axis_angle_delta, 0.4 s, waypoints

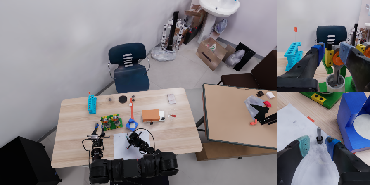R 265 45 30, 63 59 -50, 68 -73 0, 24. L 328 243 175, 95 -17 26, -18 -98 0, 22. Camera -42 -37 1251, 50 -3 -87, -11 -99 -2

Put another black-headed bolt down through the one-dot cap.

right position: 0.1 0.1 -0.1; rotation: 0.62 -0.66 0.43 0.5; gripper: 2.4
left position: -0.1 0.0 0.0; rotation: -0.56 0.29 -0.78 0.1; gripper: 2.2
